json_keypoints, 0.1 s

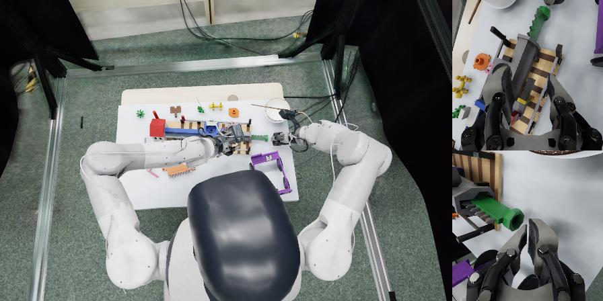R 478 -220 31, 26 61 -75, 11 -79 -61, 0. L 449 -51 108, 39 -67 -63, -92 -28 -27, 44. Camera 9 16 1235, 33 -2 -94, -5 -100 0
{"right": {"points": [446.0, -293.4, 120.7, 476.6, -212.3, 37.2, 478.7, -228.0, 25.1]}, "left": {"points": [402.1, 29.9, 183.4, 419.4, -59.9, 99.4, 478.4, -41.7, 116.6]}}

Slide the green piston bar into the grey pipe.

{"right": {"points": [446.9, -290.2, 120.7, 477.7, -208.9, 37.3, 479.9, -224.7, 25.2]}, "left": {"points": [402.0, 29.9, 183.5, 419.6, -59.9, 99.5, 478.2, -41.7, 116.5]}}
